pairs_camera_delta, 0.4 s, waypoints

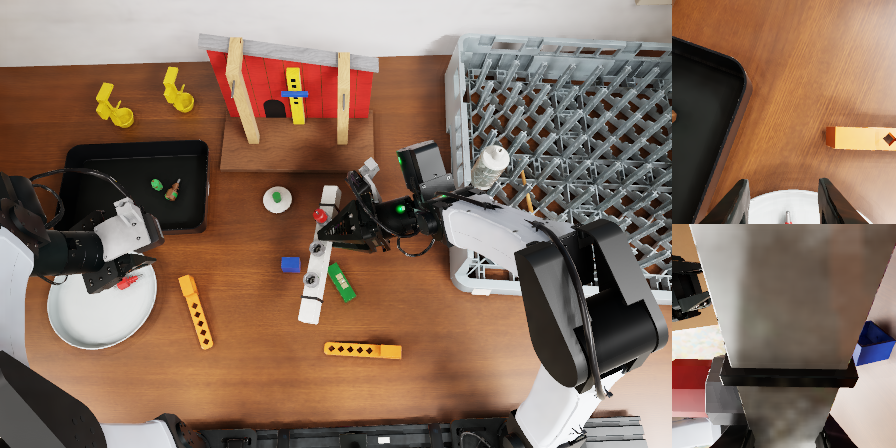R -13 21 730, -94 27 22, 30 35 89, 24. L -299 43 703, 41 4 91, 42 88 -22, 34. Camera 792, 0 -36 -93

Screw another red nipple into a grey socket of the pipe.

R: grip=-13 | L: position x=-146 y=+44 z=+42 rotation rx=+1.7 ry=+2.6 rz=-26.7 grip=+1
